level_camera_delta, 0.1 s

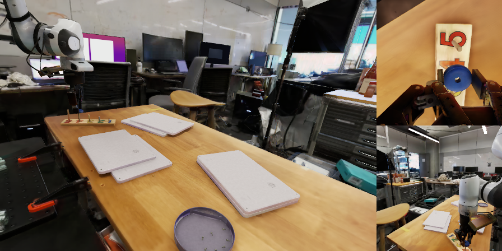R -462 267 829, -1 100 -1, -24 0 97, 38. Camera 333, 3 34 94, 100 -8 0

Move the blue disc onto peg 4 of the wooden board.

R501504499500501499462
